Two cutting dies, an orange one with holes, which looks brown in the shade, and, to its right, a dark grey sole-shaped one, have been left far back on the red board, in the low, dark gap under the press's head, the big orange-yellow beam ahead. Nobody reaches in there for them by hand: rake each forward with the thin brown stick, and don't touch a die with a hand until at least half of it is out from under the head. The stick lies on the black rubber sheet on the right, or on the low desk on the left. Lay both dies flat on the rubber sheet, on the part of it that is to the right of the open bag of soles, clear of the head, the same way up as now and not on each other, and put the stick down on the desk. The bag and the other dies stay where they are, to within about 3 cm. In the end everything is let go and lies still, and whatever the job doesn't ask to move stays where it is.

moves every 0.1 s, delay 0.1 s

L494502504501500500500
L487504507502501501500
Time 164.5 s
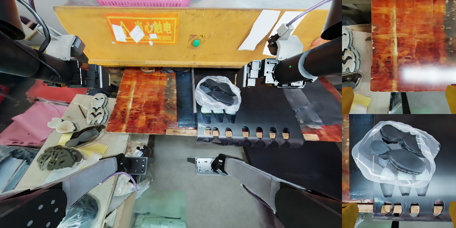C566 R570564307501588547600500497093 L434565308503588548600498499093

L468514512503498501494
L452522516503496501494
L438531518502493501490
L433533520502492501493
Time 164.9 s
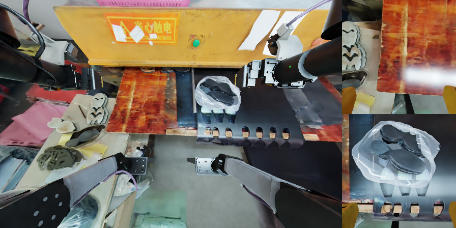C566 R570564307501588547600500497093 L422570309498588547600499507087

L430535520502492501490
L429534520502492501494
L428535519502491500491
L428535518502491500494
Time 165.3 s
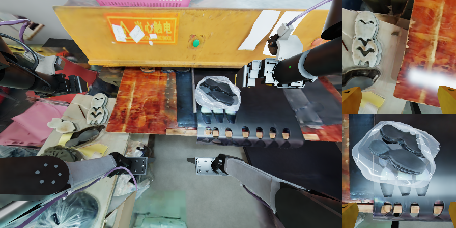C566 R570564307501588547600500497093 L399584313491590543598499522075

L427537517501490500490
L426536518502490501493
L423534520502489502490
L420533521503488503494
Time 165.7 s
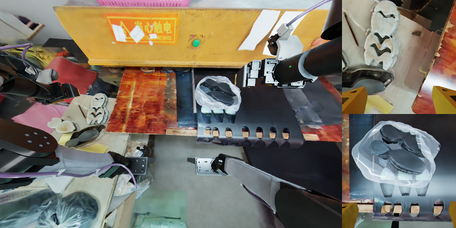C566 R570564307501588547600500497093 L376600315489592537593496536063

L422535519503487504491
L426540516502487503494
L434544514501487503492
L438546514501487503495
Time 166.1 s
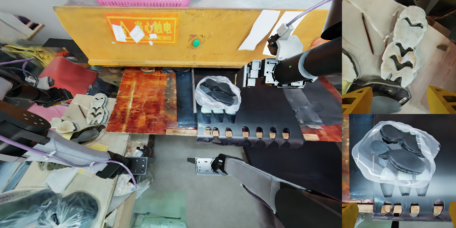C566 R570564307501588547600500497093 L354615320485592535588497547052

L445548513501488503493
L450550512501488503495
L454556511500488503493
L457563510500488502495
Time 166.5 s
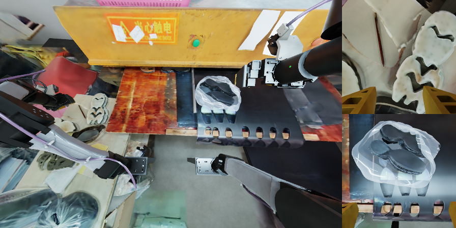C566 R570564307501588547600500497093 L340633323481593532583497556044

L462560508499489501495
L467554505499490501500
L474536503500493501500
L479522502500495502500
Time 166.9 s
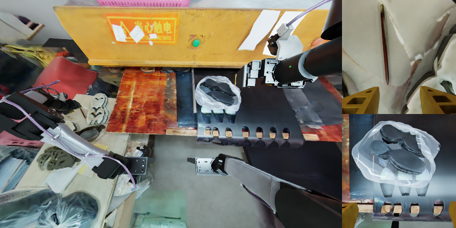C566 R570564307501588547600500497093 L332654326481594528578497562038

L485509502501496502500
L488503501501497502500
L491502500500497501500
L492503499
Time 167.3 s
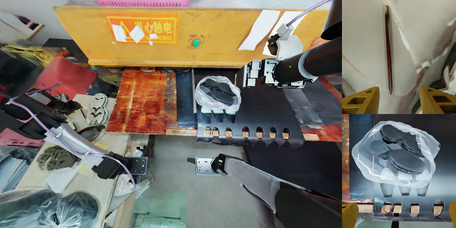C566 R570564307501588547600500497093 L329657327479594529577498563038

L493503499
L495506497
L497506497
L498504496
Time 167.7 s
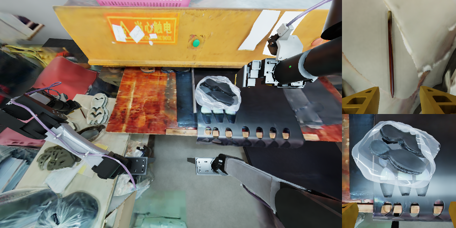C566 R570564307501588547600500497093 L328658327478593529576498564038

L500502497
L500499499
hold
hold
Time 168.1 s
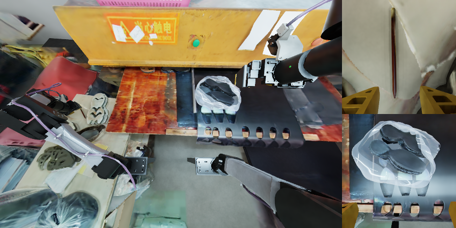C566 R570564307501588547600500497093 L327658326478593528576499565038

L502500499
L503501499
L503501499
L502501499
L502501500
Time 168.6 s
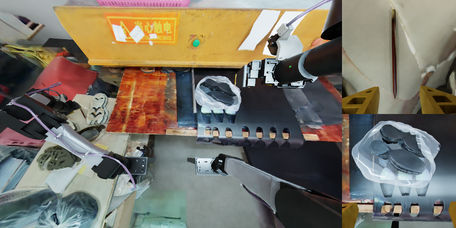C566 R570564307501588547600500497093 L327658326478593528576499565038

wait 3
L498505501501501501500
L495510502502501502500
L493526500502501502490
L491542497502501503490
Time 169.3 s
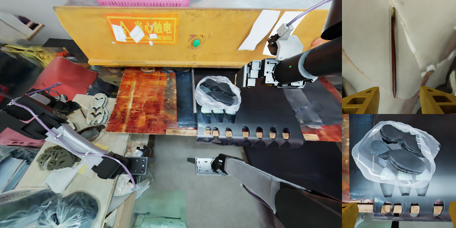C566 R570564307501588547600500497093 L327659326478594528576498565036

L492548496501501502490
L494547496500501501495
L495532500
L493518505501502502500
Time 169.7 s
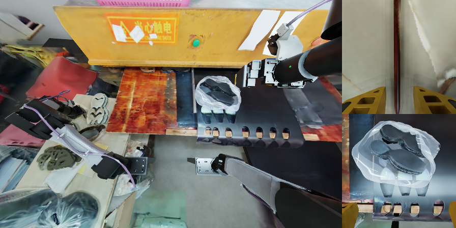C566 R570564307501588547600500497093 L328676323481595525575497566024

L489502508503502504500
L492502506502502504500
L496502503502502502500
L496502503501502502500
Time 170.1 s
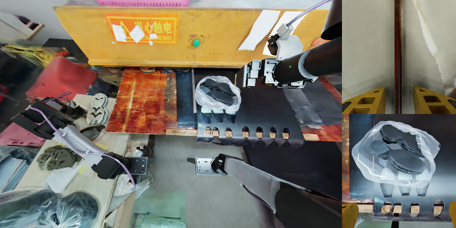C566 R570564307501588547600500497093 L326676325479594526575498566024

L496502503501502502500
L496502503501502502500
L497502502501502502500
L498502502
L498502501
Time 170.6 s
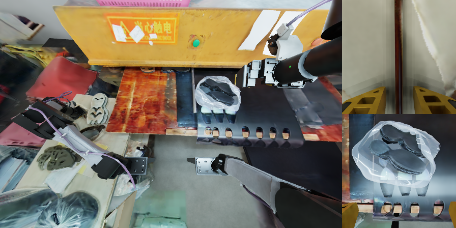C566 R570564307501588547600500497093 L325676325479594527575499566024

L500502500
L501502500
L501502500
L502502499
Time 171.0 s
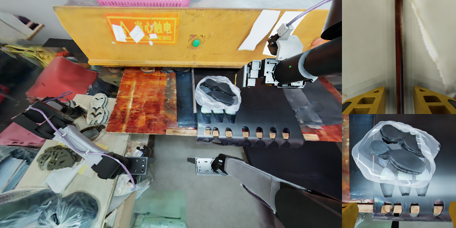C566 R570564307501588547600500497093 L325676325477593528576499565024

L502502499
L502502499
L502502499
L502502499
L502502499500500499477
L502502499500500499476
L503502499500500499491
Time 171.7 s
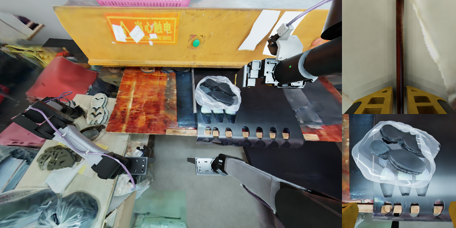C566 R570564307501588547600500497093 L324676325477593528576499565008

L503502499500500499494
L503502499500500499494
L504502500500500499494
L503502499
L503502499
L503502499
L503502499
L503502499
L503502499
L503502499
L503502499
L504502499
L504502499
L504502499
L503502499
L504502499
L505498498499500498494
L506495497
L509481496498500497494
L511467494498500496494
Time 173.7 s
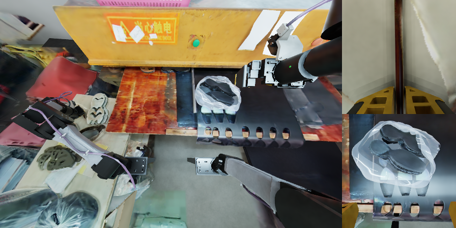C566 R570564307501588547600500497093 L324676325477593528576499565007

L516441493499500496494
L519416492500500496494
L523396498505500497494
L521383508512500500494
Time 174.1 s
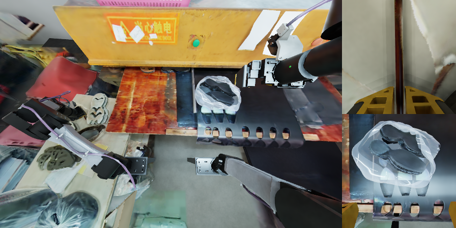C566 R570564307501588547600500497093 L331669321484596525576496565007

L536388514519500497494
L551400516523500492494
L564415515525500487494
L570422518527501486494
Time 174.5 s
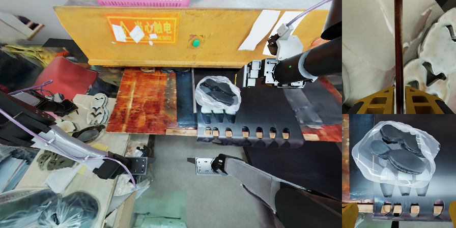C566 R570564307501588547600500497093 L342644322490592538575482563007

L574423521528501486494
L573420522529502486494
L572420523529502486494
L572424522528503485494
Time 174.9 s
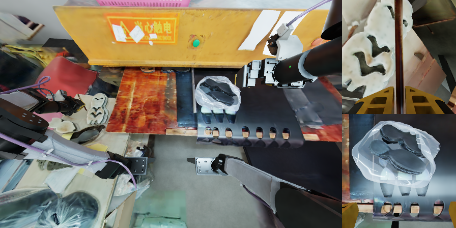C566 R570564307501588547600500497093 L369628323509581557568453556007

L575432520525505484494
L577437519523506482494
R501500500500501500500 L579443518521508481494
R501499501500502500500 L579447516520509480494
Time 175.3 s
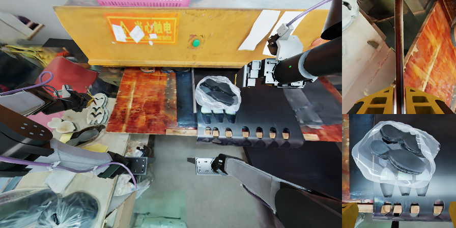C566 R570564307501588547600500497093 L391618326524569568561434545007

R496502506500505501500 L579451516519511479494
R490504511501508503500 L580455516518512478494
R472511524500510505491 L581457516516514478494
R458518535499511506491 L582459516516515477494
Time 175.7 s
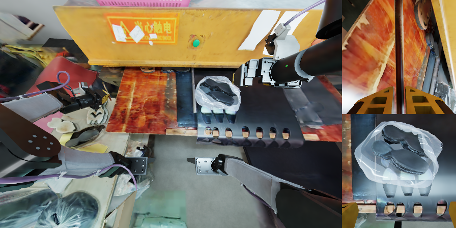C566 R567564308500588547600502495091 L416612329547553571547417532007

R444526544496511508487 L582460514514517478494
R439530547495512508492 L581461512513518478494
R438530548495513508488 L579462509511519479494
R436524548498512508491 L578464506510519480494
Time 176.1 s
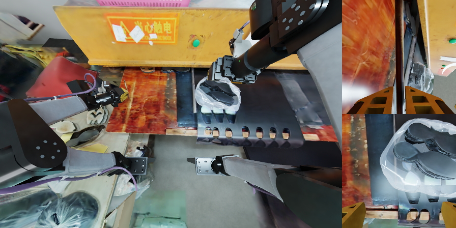C566 R547574319495592539599509493075 L444611332569537562529407522007

R437519548500512509487 L576469503507521481494
R438518545500511509492 L574474501504522481494
R441521540499511509493 L571480500501523482494
R443523536498510509500 L570482497500523483494
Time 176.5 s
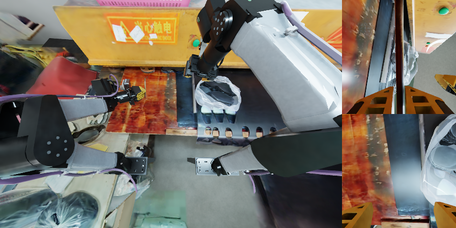C566 R525583332490594533598515487060 L469609331587522545515403518007

R445526530497510509500 L562482496501521486494
R447526526497509509500 L553483496502518488494
R452524520497507508500 L536483499503513492494
R458522517497505507500 L525483503504508494494
